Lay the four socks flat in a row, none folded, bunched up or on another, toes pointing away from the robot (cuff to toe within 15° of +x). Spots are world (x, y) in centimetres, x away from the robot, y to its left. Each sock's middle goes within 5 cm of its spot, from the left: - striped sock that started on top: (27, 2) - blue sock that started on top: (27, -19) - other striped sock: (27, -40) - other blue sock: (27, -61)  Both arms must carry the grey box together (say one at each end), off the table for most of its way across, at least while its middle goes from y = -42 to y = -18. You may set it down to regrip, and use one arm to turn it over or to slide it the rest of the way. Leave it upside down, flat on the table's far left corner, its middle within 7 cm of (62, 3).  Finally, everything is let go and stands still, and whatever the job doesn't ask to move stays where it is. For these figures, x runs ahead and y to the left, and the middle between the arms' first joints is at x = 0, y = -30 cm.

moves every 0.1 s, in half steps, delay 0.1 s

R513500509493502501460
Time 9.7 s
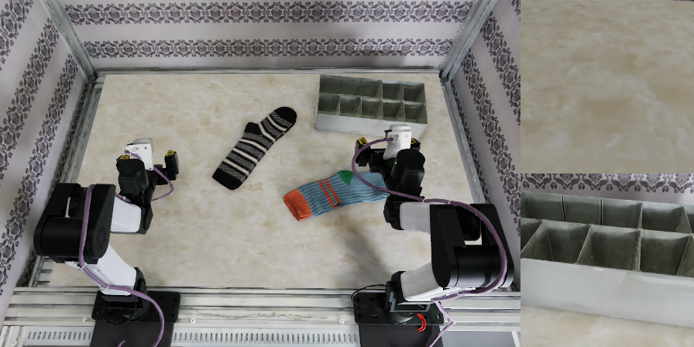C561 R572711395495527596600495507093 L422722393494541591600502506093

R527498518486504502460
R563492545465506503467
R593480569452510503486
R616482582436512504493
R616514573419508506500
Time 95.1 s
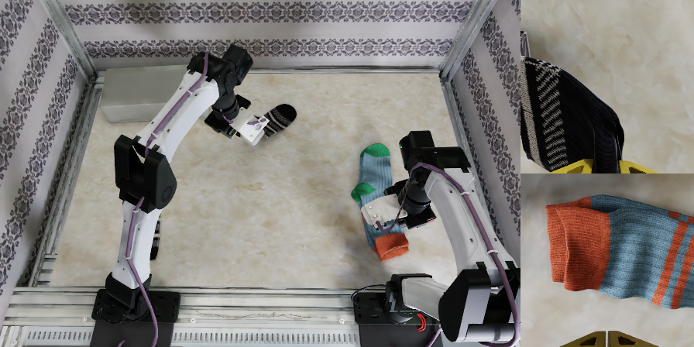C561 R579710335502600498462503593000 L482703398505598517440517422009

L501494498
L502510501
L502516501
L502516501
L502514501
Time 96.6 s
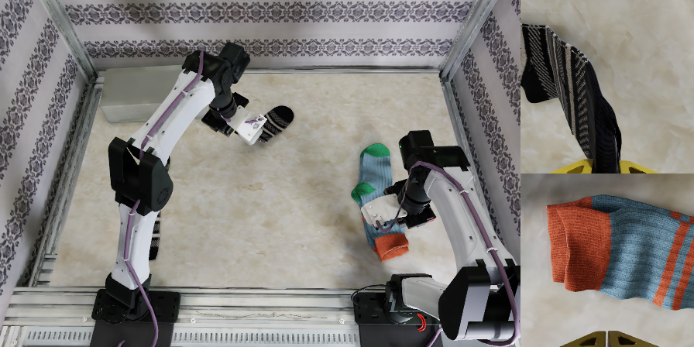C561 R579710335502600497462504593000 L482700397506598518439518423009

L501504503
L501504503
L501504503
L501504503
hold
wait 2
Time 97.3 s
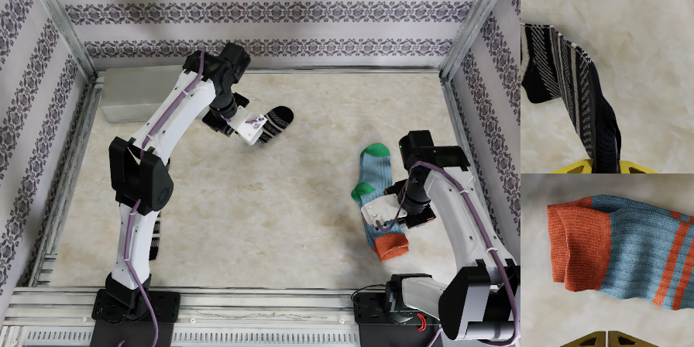C561 R579710335502600497462504593000 L482701397506598518439518423009

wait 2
R503516495500500500536
R507534490502500501536
R512568479500500500523
R518598473
R521606481508498502500
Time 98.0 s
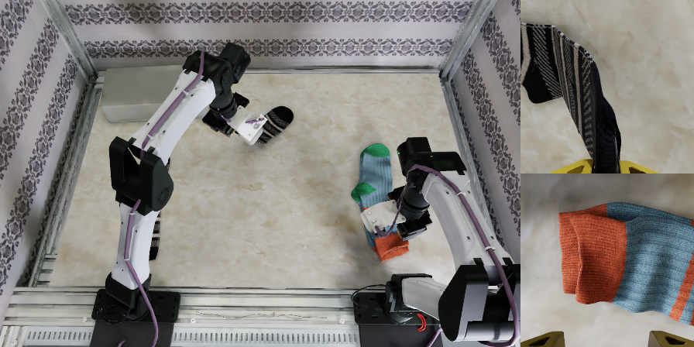C561 R580716331502600492463508593035 L482701398506598518439518423009

R521604495513498500500
R514592512518496500500
R510582521518496500500
R507560526518496500500
R506546523513498500500
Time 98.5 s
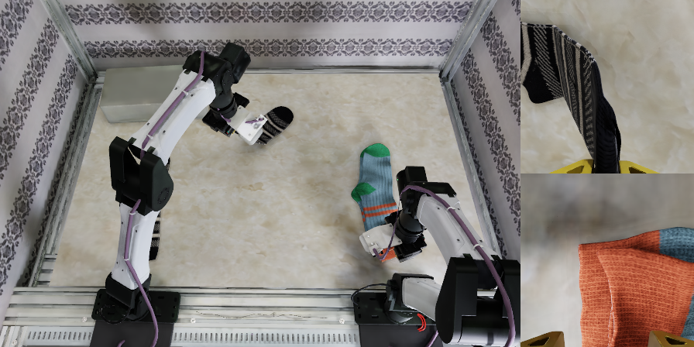C561 R582734326502600492463508593035 L482701398506598518439518423009

R504530520511498501500
R505522513509498500500
R504518506506498501500
R504516500
R504514497
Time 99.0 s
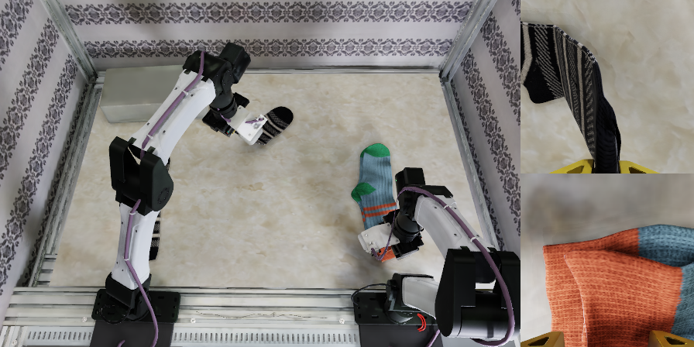C561 R582737329502600496462504593035 L482701398506598518439518423009

R504514496
R504512497
R502506501
R500502504
hold
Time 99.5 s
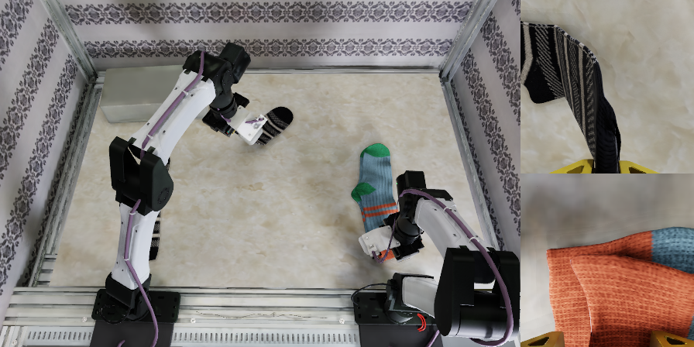C561 R583739329502600496462504592035 L482701398506598518439518423009

hold
hold
hold
hold
hold
hold
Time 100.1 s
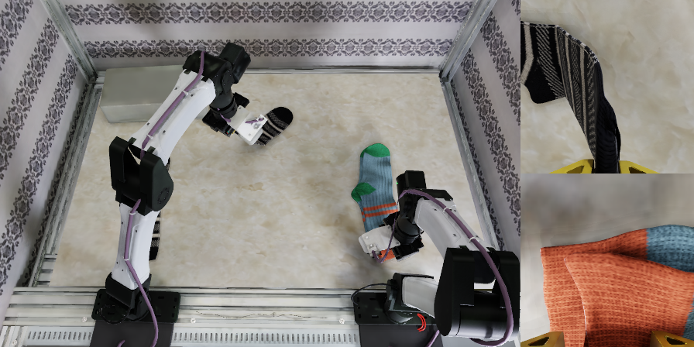C561 R583739329502600497462503592035 L482701398506598518439518423009

hold
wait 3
R500498500500500500464
R501498498500500500464
R501500498500500500486
R499500497500500500493
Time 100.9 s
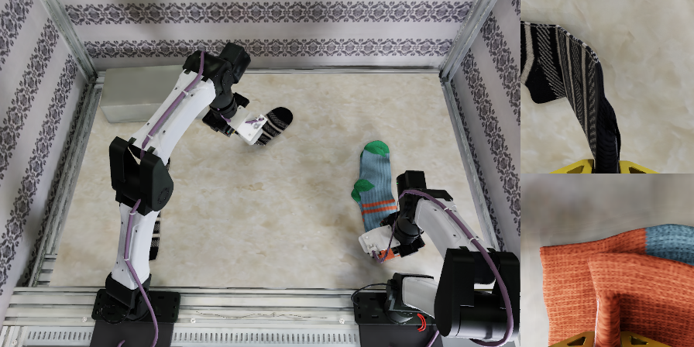C561 R583739329502600498462503592008 L482701398506598518439518423009

R499500497498500499493
R499500497498500499493
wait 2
R499482502
R499466506
R496418521
R494376539
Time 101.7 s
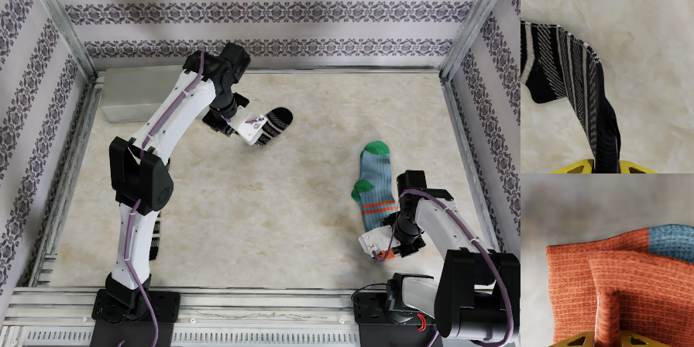C561 R583737329502600497462504592008 L482701398506598518439518423009

R492360547
R488368537
R490408511487504500493
R490440497484504501493
R494470486484504501493
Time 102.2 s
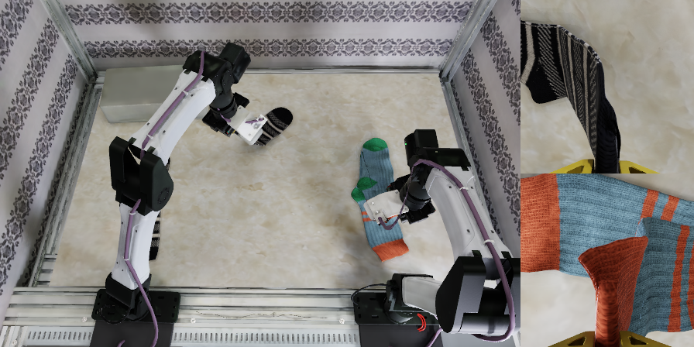C561 R582713341502600503461498592008 L482701398506598518439518423009

R495484487488502501493
R495490493491502500493
R496492498
R496492503
R496492504
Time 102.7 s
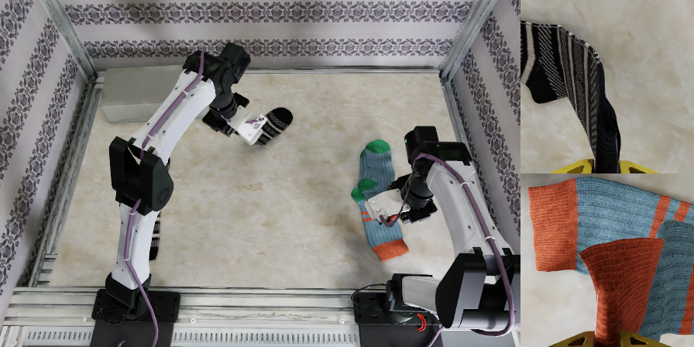C561 R582711339502600498462503592008 L482701398506598518439518423009

R496492503
R497496501
hold
hold
hold
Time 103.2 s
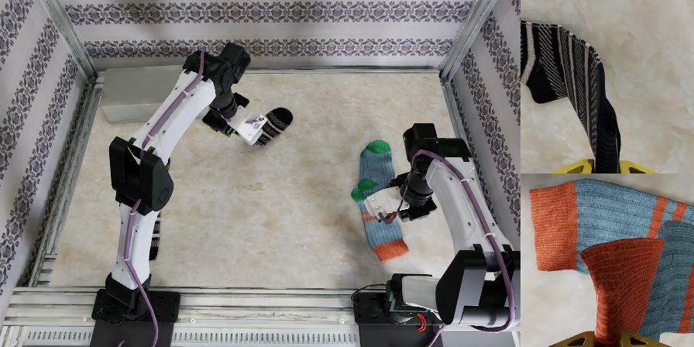C561 R581710339502600497462504593008 L482701398506598518439518423009

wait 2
R488500501
R478500500
R442500500502504501493
R418500499502508501493
R388500500500512500493
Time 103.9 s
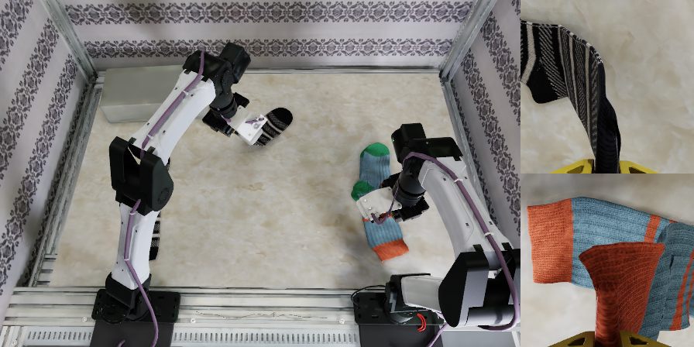C561 R575710339502600497460504591008 L482701398506598518439518423009

R376500503500520500493
R368502506502524501493
R367502508504526502493
R366502514505526503493
R360502517507524504493
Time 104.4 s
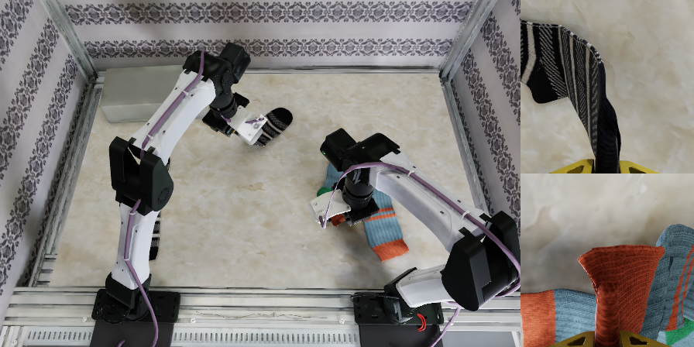C561 R549710338504600494460507591008 L482701398506598518439518423009

R359512515509522504493
R356520511508520506493
R360536504508516506493
R359546501509512509493
R362558490509508509493
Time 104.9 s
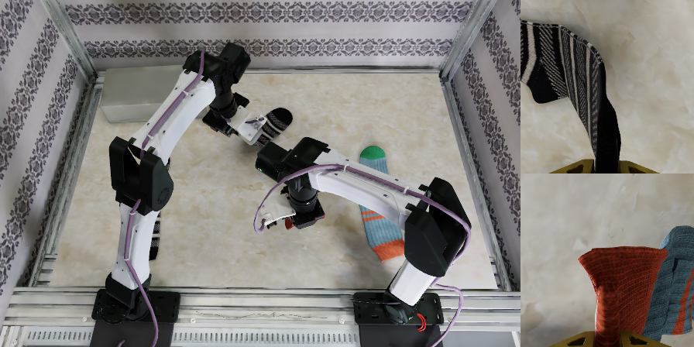C561 R522714335507600493465509593008 L482701398506598518439518423009

R364566486510504512493
R367572481509500513493
R368576479509498513493
R371574481507496513493
R376570481506494514493
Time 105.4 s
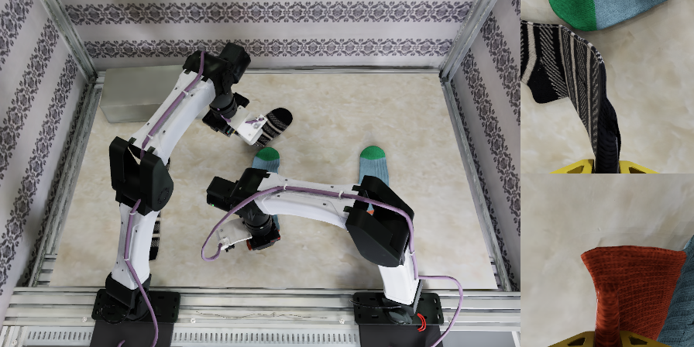C561 R499727328509599494462509592008 L482701398506598518439518423009

R393558487506494514493
R409546490506494514493
R429532498505494513493
R443524503505496512493
R461518507504498511493
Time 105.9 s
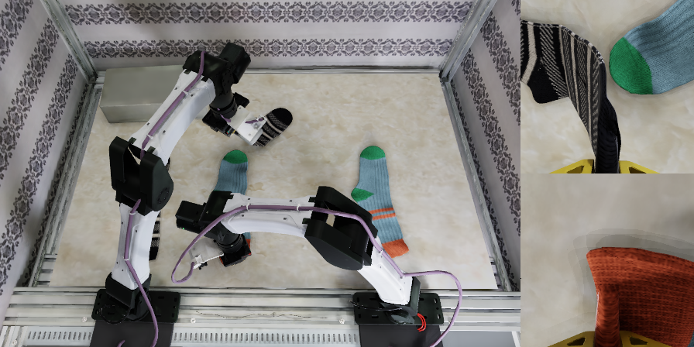C561 R484737323507600496457507590008 L482701398506598518439518423009

R471514508504500509493
R478512509503500508514
R478512509503500508513
R478512509503500508510
R480512508503500508500
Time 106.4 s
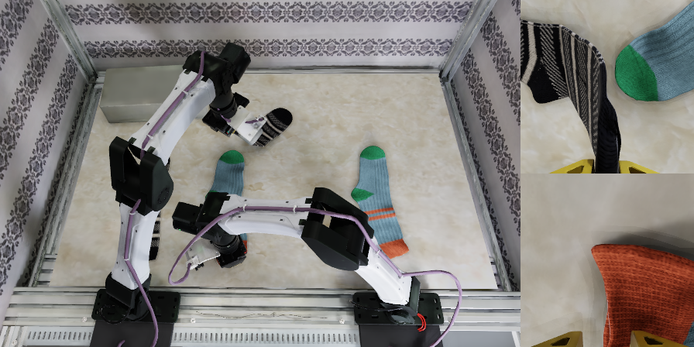C561 R482737323506600496456506590020 L482701398506598518439518423009

R483512507504500506500
R488508505
R494488504
R499472502
R523456503
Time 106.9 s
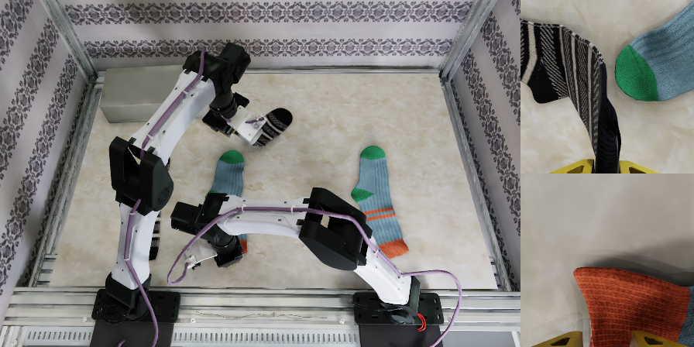C561 R479738324502600497456503590020 L482701398506598518439518423009

R550444503
R605436505
R645424509
R672418518 L507498490496496503492
R673422525 L514500480494494504492
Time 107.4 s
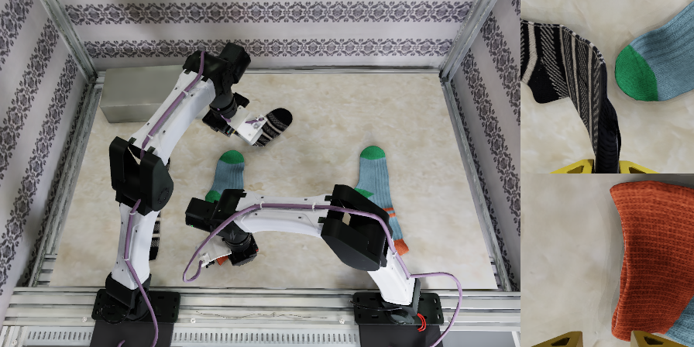C561 R492732324503600497457504590020 L482701398506598518439518423009

R674434522500500500500 L530498453490486506492
R675442516498502499500 L549498424487478509492
R680448511497512496540 L565498392485470508492
R684450507496518494540 L569496375485462508492
R689456502495528493540 L561494367484456510492
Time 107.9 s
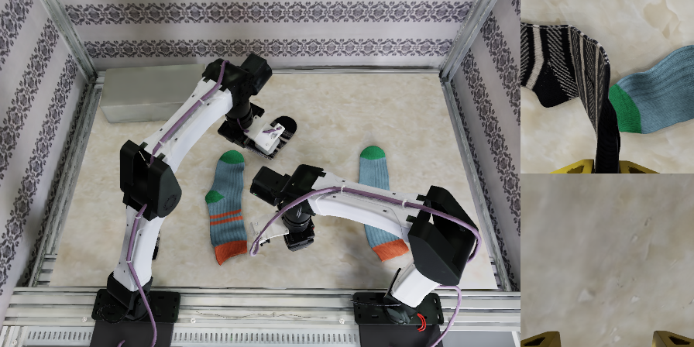C561 R522720331499600499466500594049 L492703387502599514444513418009

R690462496493536492534 L557476367487452507492
R690468491491544491524 L552476369494452504492
R686470485490550493508 L547486369496450503492
R683472482488556492500 L543508376494452504492
R680476475487560494500 L549528393490454502492
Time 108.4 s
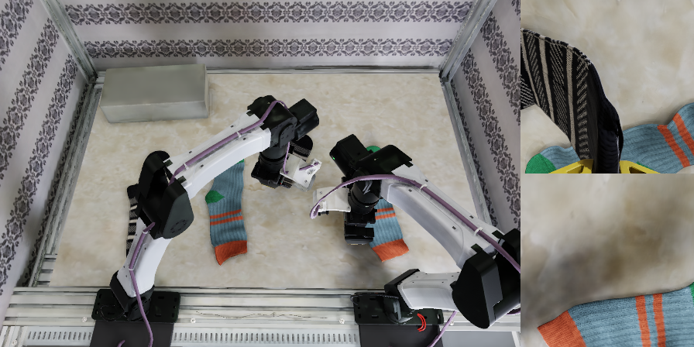C561 R555712338498600502503498600092 L507707361493600505462502408009

R670478473487560496500 L550550409494456499492
R663474474487558498500 L553568415496460496492
R642468479491552500500 L558584415497464492492
R625468486493546501500 L566588417501466489492
R595476485492534503500 L570584426502468487492
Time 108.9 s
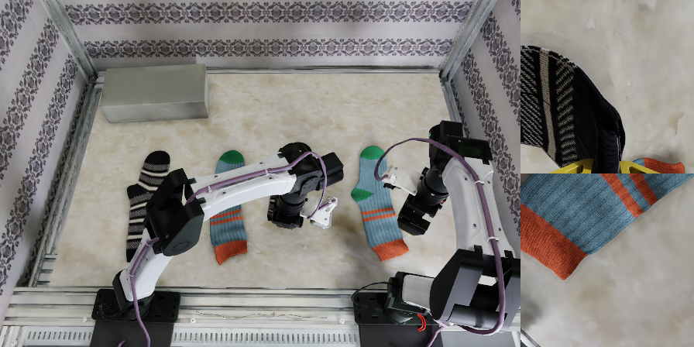C561 R588708340500600500552500585092 L514721342487599500480498402009

R574480481492526503500 L570582432502470487492
R546484480494516504500 L560576443498472490492
R527486478494510504500 L550570449497476492492
R508490475494504504500 L538548463497480492492
R499490475494500504500 L531534473497484492492
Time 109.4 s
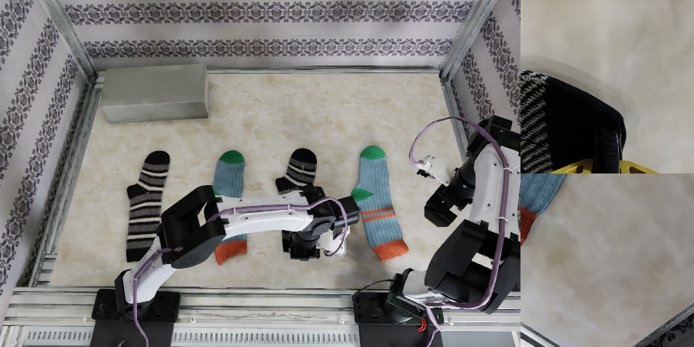C561 R602705342500600500568500574092 L523735329490599501493501400009

R495492475494498504500 L521520481497490496492
R495492475494498504500 L513516487496492498492
R495492475494498504500 L508514488496496500514
R495492475494498504500 L506510487496496498512
R495492479494498504500 L506508487496498498509
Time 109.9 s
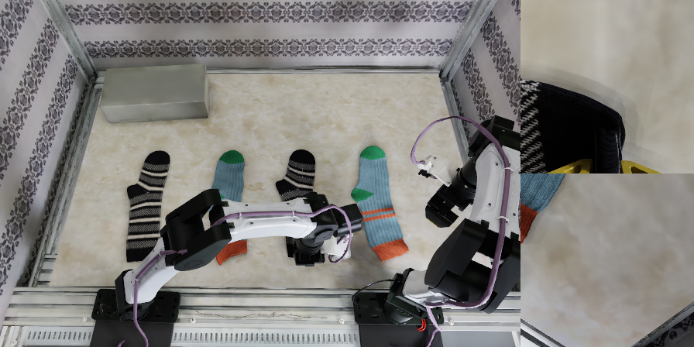C561 R602705341500600499568501574092 L525738328492600502498501400015

R496492485 L506508487
R497494492 L503506490
R498496495 L501506494
L499488497
L498470499
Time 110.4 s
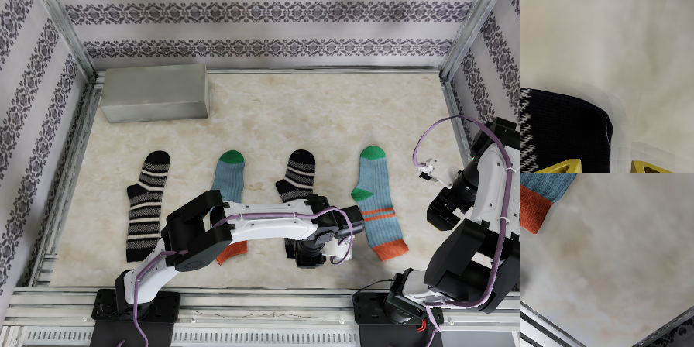C561 R602704338498600496567505574092 L526738327493600500498500400020

L486422502499500502540
L475378505499500502540
L449352513500500500540
L424340518501500498533
L413352522501500498523
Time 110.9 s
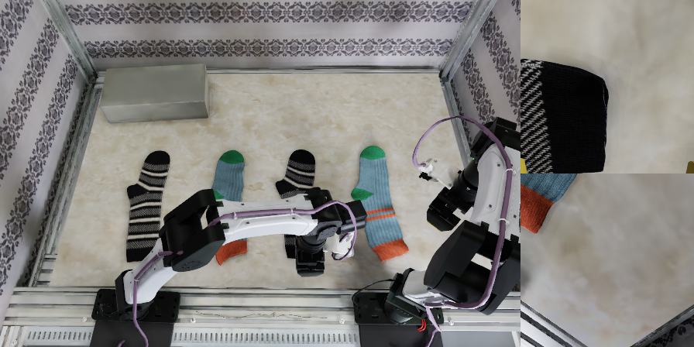C561 R602704338498600496567504574092 L524729326491600499499499400077

L414372524501502498507
L429412516
L442438509500506504500
L456454503500506504500
L465460503
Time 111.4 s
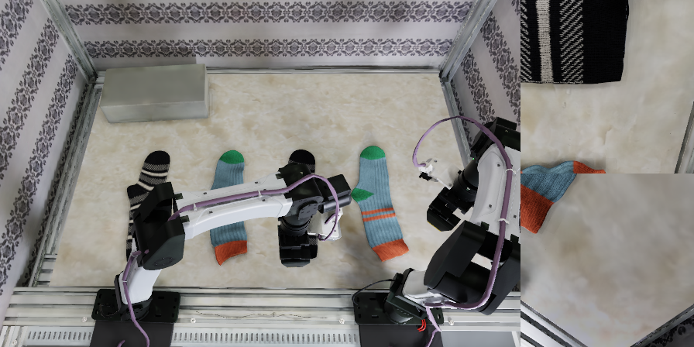C561 R602704338498600496567504574092 L516714330493600499501499400092

L470460505
L472460506
L475460505
L475460505
L478464505
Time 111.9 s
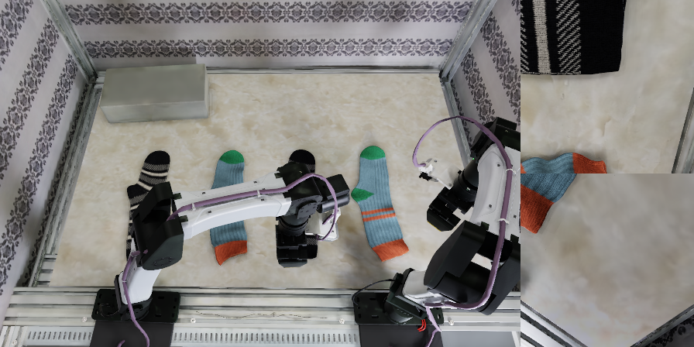C561 R602704338498600496567504574092 L514712329492600499500499400092

L485476504
L492492503
hold
L503504504
L503504504
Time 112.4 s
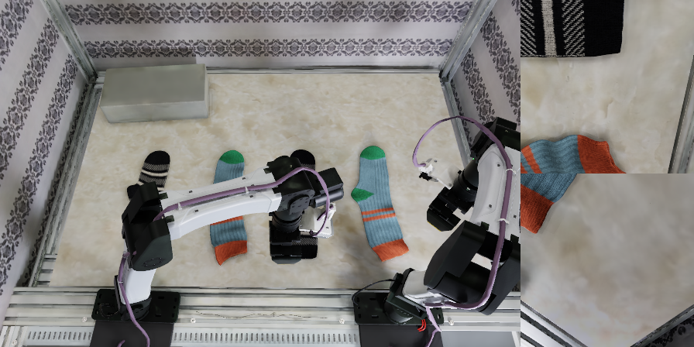C561 R602704338498600496567504574092 L511708330493600499498499400092

L503504504
L503504504
L503504504
L503504504
L503504504
L504504502
L504504502
L504504502
L504504502
L504504502
L504502500
L504502500
L504502502
L504502502
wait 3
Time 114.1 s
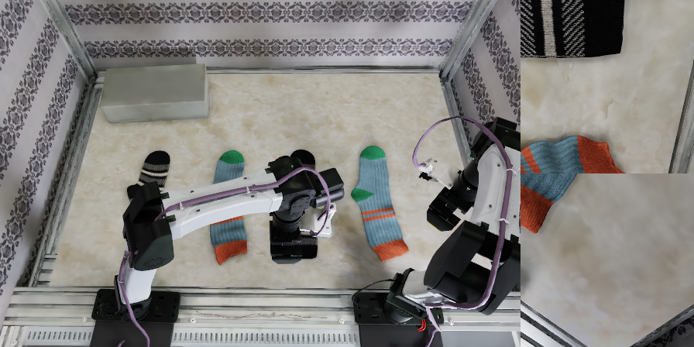C561 R602704338498600496567504574092 L512708330492600499498499400092

done
